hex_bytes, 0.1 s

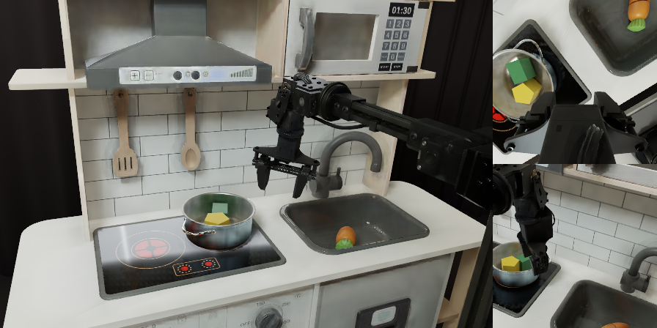R 65 268 596, -4 98 19, 96 10 -28, 44. Camera 384, 2 37 93, 100 -4 0

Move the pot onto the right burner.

8078347F480680580021B
